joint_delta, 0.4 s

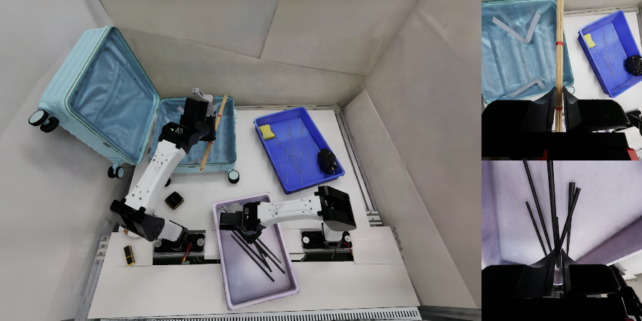R joints 86 105 74 -56 3 45, 4 9 53, 5 5 -100, 67 -75 0, 12. L joints -25 82 94 -51 -6 -13, 348 157 306, 74 -22 -63, -20 -97 10, 14. Camera -167 58 946, 52 -1 -86, -2 -100 0

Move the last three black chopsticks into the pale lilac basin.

R512520464552506513520 L500500500500500500486
